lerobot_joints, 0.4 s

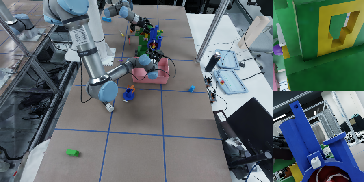R joints 43 -67 91 -152 244 237, 512 -120 221, 3 100 1, 90 -2 -44, 46. L joints -18 -138 -110 -63 -48 110, 494 63 286, 79 20 -58, -1 95 31, 64. Camera 420 -1132 1012, -3 57 -82, 100 5 0
{"right_j1.pos": 42.7, "right_j2.pos": -66.9, "right_j3.pos": 90.8, "right_j4.pos": -151.6, "right_j5.pos": 243.6, "right_j6.pos": 237.4, "right_grip.pos": 52, "left_j1.pos": -18.1, "left_j2.pos": -138.1, "left_j3.pos": -110.0, "left_j4.pos": -63.4, "left_j5.pos": -48.0, "left_j6.pos": 109.7, "left_grip.pos": 73}

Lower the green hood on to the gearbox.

{"right_j1.pos": 42.7, "right_j2.pos": -66.9, "right_j3.pos": 90.8, "right_j4.pos": -151.6, "right_j5.pos": 243.6, "right_j6.pos": 237.4, "right_grip.pos": 51, "left_j1.pos": -17.8, "left_j2.pos": -137.7, "left_j3.pos": -108.8, "left_j4.pos": -64.4, "left_j5.pos": -47.7, "left_j6.pos": 109.4, "left_grip.pos": 28}
